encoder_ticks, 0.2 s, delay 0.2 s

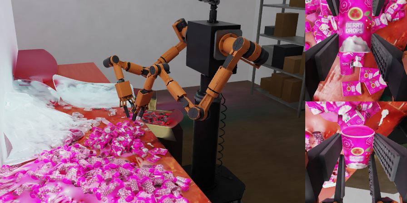R joints 149 -101 -95 -54 25 117 88, 474 -35 206, -17 36 -92, -91 -42 0, 41. L joints -117 -97 148 -104 -21 100 -4, 454 9 200, 18 -35 -92, -90 -43 -1, 40. Camera 948 1616 910, -32 -88 -34, -94 34 0
3747,896,967,1439,2329,3378,3048,41,716,940,3734,863,1813,3183,2008,40

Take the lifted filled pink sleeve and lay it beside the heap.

3747,896,966,1439,2329,3379,3050,28,716,939,3734,863,1814,3183,2008,58
